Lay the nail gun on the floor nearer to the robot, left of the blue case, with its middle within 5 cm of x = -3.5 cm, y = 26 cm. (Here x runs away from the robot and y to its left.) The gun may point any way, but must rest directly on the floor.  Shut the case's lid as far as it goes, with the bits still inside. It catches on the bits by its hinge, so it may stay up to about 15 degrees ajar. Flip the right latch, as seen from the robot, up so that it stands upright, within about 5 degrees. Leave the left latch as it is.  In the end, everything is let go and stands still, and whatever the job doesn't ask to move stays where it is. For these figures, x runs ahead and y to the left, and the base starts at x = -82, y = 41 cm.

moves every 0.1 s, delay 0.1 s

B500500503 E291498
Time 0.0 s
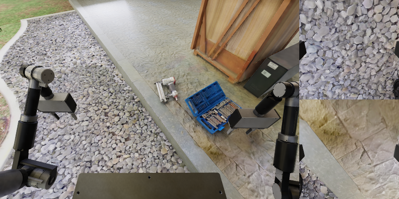C552 R603663319501600500600499498082e612649257 L393661339499600499600501498082e386643273 E498550

R499500502 L503501500 E291498
R498500502 L503501500 E332499
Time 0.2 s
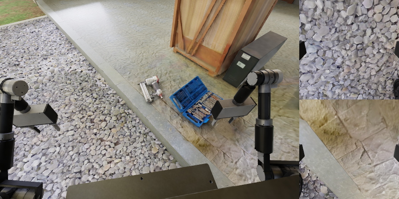C550 R590657343501600500599499513082e610643283 L380655330500600499599501514082e383637264 E485550

L502501500 E403500
E471500
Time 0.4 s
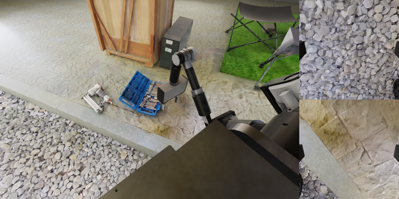C550 R525657375501600500581499559082e571643331 L347654263500600499581501559082e381637206 E464550

hold
hold
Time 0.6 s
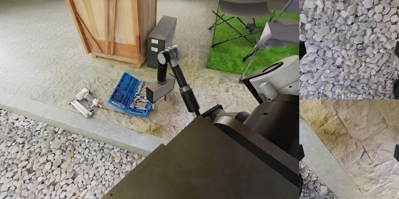C550 R515656373501600500575499566082e564642333 L347653246500600499575501566082e385635193 E458550

B505501502
B509502504
B514503506
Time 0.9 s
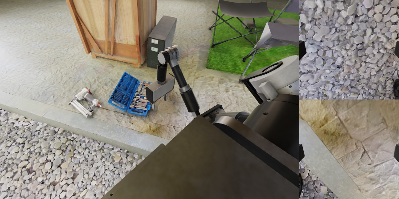C550 R514656373501600500575499566082e564642334 L347653246500600499575501566082e385635193 E458550

B517504508
B519504508
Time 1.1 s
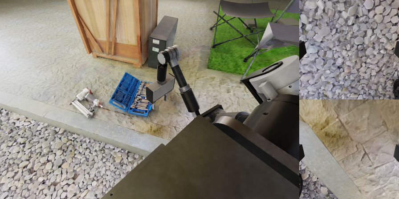C549 R512656374501600500576499565082e561642333 L343653247500600499575501566082e381635193 E458550

B519505508
B519505509
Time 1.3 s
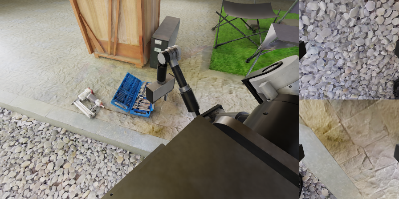C550 R513658374501600500576499565082e562644334 L344655248500600499576501565082e383638194 E458550

B519505508
B519505509
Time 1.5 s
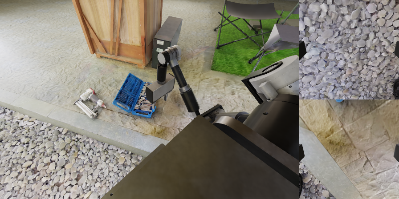C550 R507655373501600500575499566082e556642333 L339653247500600499575501566082e378635193 E458550

B519505509
B519505508
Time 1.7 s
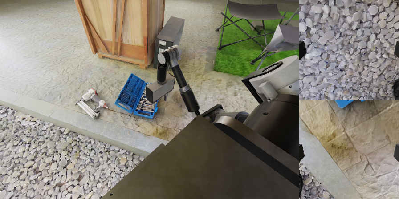C550 R512658374501600500575499566082e561644334 L345655246500600499575501566082e383637192 E458550

B519505508
B519505508
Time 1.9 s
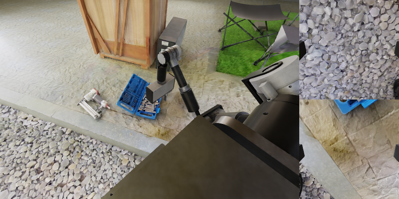C551 R513662377501600500576499566082e562648337 L345659251500600499575501566082e383642197 E458550

B519504508
B519504508
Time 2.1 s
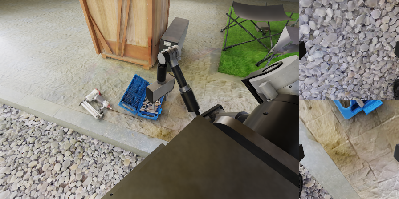C550 R512660371501600500576499565082e560646330 L342657246500600499576501565082e380640192 E458550

B519504509
B519505509
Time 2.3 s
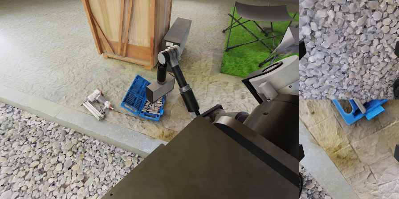C550 R509661372501600500576499565082e558648331 L340659246500600499576501565082e378641192 E458550

B519505509
B519505508
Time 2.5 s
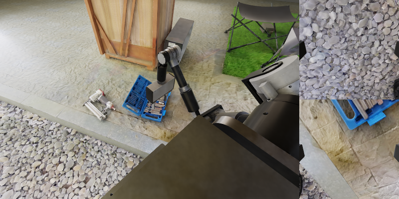C550 R514660375501600500576499565082e563646335 L345657250500600499576501565082e383639196 E458550

B519505508
B519505508
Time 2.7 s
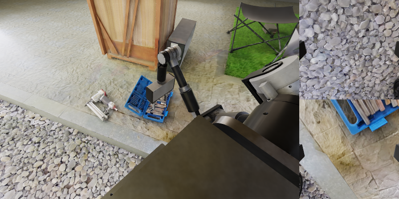C550 R513656369501600500576499565082e561642329 L343653245500600499576501565082e381635191 E458550

B519505508
B519505508
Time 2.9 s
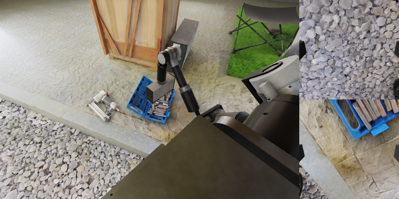C550 R514659372501600500575499566082e563646332 L346657245500600499575501566082e385639191 E458550

B519505508
B519505509
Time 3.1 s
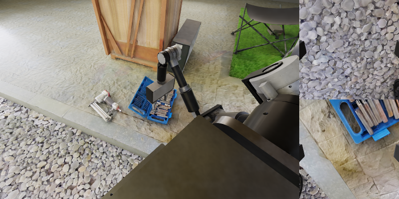C550 R515658378501600500576499565082e564644338 L346655252500600499576501565082e384638198 E458550

B519505509
B519504509
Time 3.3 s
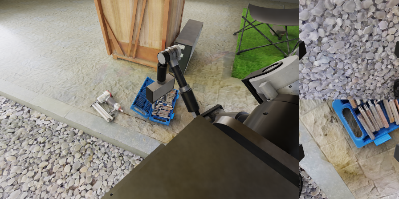C550 R512657374501600500576499565082e561643333 L343654248500600499576501565082e381637194 E458550

B520504508
B520504508
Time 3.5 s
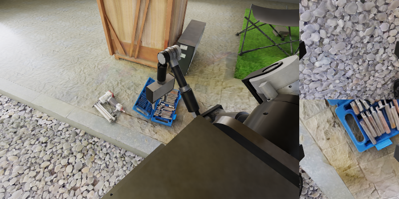C550 R512659373501600500575499566082e561645333 L344656246500600499575501566082e382638193 E458550

B520505508
B519505508
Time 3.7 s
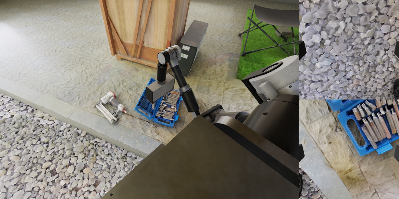C550 R514659374501600500576499565082e562645333 L344656250500600499576501565082e382639195 E458550

B519505509
B519505509
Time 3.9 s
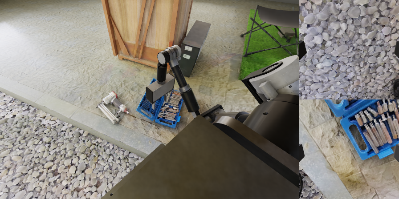C550 R510658372501600500574499567082e560644332 L344655242500600499574501567082e384638189 E458550

B519505509
B519505508
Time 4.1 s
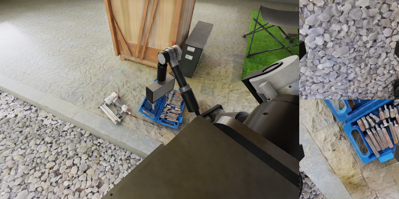C550 R516659369501600500576499565082e565646329 L347657244500600499576501565082e385639190 E458550

B519505508
B519504508
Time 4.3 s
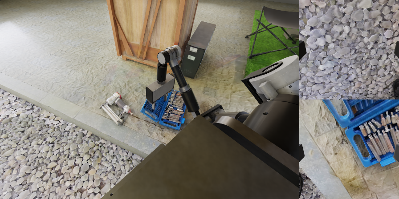C550 R510661372501600500576499565082e559647332 L340658248500600499576501565082e378641194 E458550

B519504508
B519504508
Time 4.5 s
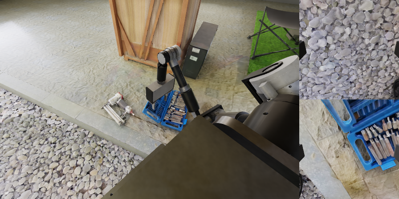C550 R514659374501600500575499566082e563645334 L345656247500600499575501566082e384638193 E458550

B519505508
B519505509
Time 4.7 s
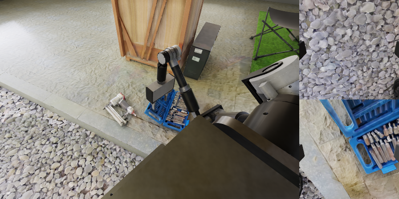C550 R514659372501600500576499565082e563645332 L345656247500600499576501565082e383638193 E458550

B519505509
B515504506
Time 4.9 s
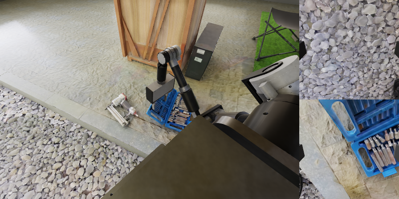C549 R511656375501600500575499566082e561642335 L344653247500600499575501566082e383636193 E458550

B510502504
B505501502
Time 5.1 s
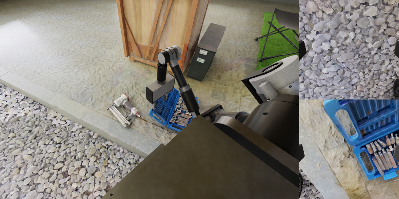C550 R513659374501600500576499565082e563645334 L345656248500600499576501565082e383638194 E458550

hold
hold
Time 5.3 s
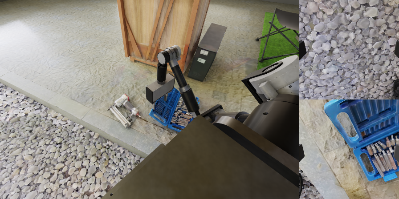C550 R514659374501600500576499565082e563645334 L345656248500600499576501565082e383638194 E458550

hold
R495502504e499499501
R479509513502499502500e494498504
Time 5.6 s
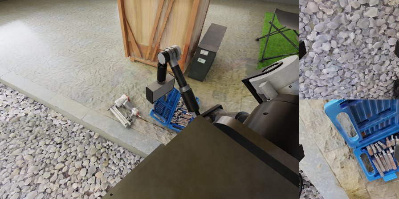C550 R514659374501600500576499565082e563645334 L345656248500600499576501565082e383638194 E458550

R460517523504499504500e489496508
R446524530504499505500e484493512
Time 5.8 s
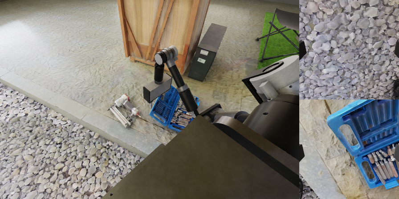C550 R508662378499600503576499566082e561644335 L345656248500600499576501565082e383638194 E458550

R437528533505499505500e481491515
R435531533505500505500e480489515
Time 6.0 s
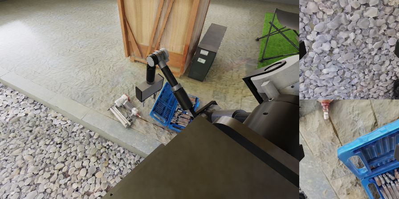C550 R495667385494600506575500566082e558643337 L345656248500600499576501565082e383638194 E458550

R440531530505501505500e480489515
R450528526505501504500e483490513
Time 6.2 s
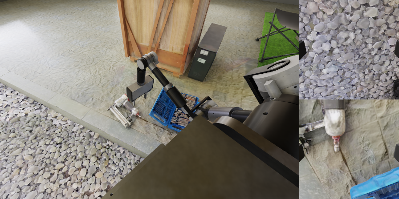C550 R481674392490599510576501566082e554641340 L345656248500600499576501565082e383638194 E458550

R462522520504501503500e487491510
R478513512e491494507
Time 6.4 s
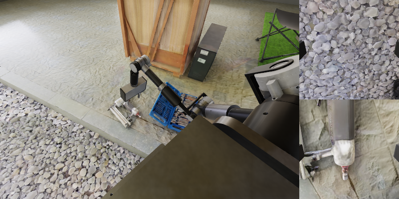C550 R472680397487598514576501565082e551639343 L345656248500600499576501565082e383638194 E458550

R493505504e496498503
R499501501
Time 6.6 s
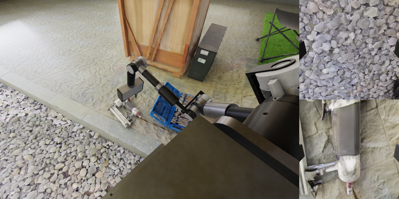C550 R468682399487598515576501565082e549638344 L345656248500600499576501565082e383638194 E458550

hold
hold
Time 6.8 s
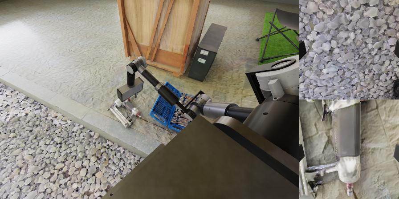C550 R468682399487598515576501565082e549638344 L345656248500600499576501565082e383638194 E458550

hold
R498506500
R497512500501499500500
R497514500
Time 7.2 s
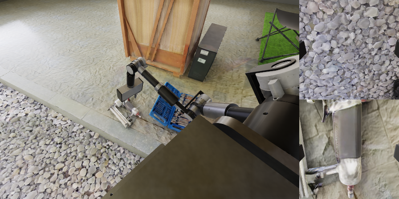C550 R467683400486598515576501565082e549638344 L345656248500600499576501565082e383638194 E458550

R498512500500498500500
R498513499
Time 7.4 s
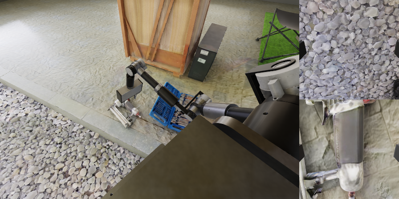C550 R466686400486598516576500565082e549638343 L345656248500600499576501565082e383638194 E458550

R498514500
R498515501
